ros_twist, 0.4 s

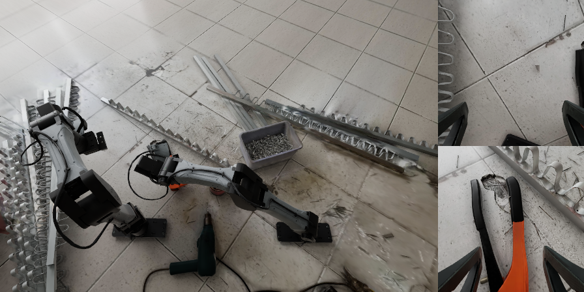R 250 232 70, 65 21 -73, 34 -94 3, 68. L 225 480 193, 21 10 -97, 43 -90 0, 98. Camera -154 0 911, 50 2 -87, 3 -100 0

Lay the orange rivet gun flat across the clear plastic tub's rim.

right_twist: {linear: {x: 0.009, y: 0.015, z: -0.025}, angular: {x: 0.00, y: 0.00, z: 0.04}}
right_gripper: {position: 0.098}
left_twist: {linear: {x: 0.000, y: 0.000, z: 0.000}, angular: {x: 0.00, y: 0.00, z: 0.00}}
left_gripper: {position: 0.098}
